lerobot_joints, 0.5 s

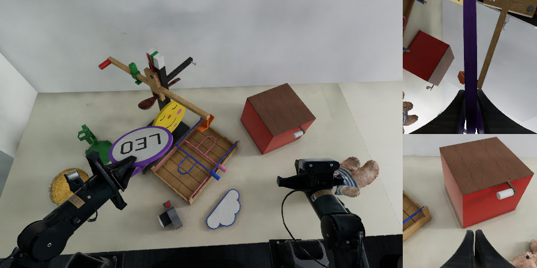R joints 0 32 -32 1 36 -1, 220 -303 276, 84 -5 -55, -5 -100 2, 0. L joints -23 36 -42 -33 29 -80, 218 149 368, 75 -59 -29, 46 16 87, 7. Camera -3 4 895, 48 -5 -88, -7 -100 2
{"right_j1.pos": -0.1, "right_j2.pos": 32.4, "right_j3.pos": -31.9, "right_j4.pos": 0.5, "right_j5.pos": 35.8, "right_j6.pos": -0.7, "right_grip.pos": 0, "left_j1.pos": -22.7, "left_j2.pos": 35.9, "left_j3.pos": -41.7, "left_j4.pos": -32.5, "left_j5.pos": 28.6, "left_j6.pos": -80.0, "left_grip.pos": 7}

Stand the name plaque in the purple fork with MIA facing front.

{"right_j1.pos": -0.1, "right_j2.pos": 32.4, "right_j3.pos": -31.9, "right_j4.pos": 0.5, "right_j5.pos": 35.8, "right_j6.pos": -0.7, "right_grip.pos": 0, "left_j1.pos": -2.6, "left_j2.pos": 46.8, "left_j3.pos": -45.9, "left_j4.pos": -40.7, "left_j5.pos": 46.3, "left_j6.pos": -95.0, "left_grip.pos": 0}
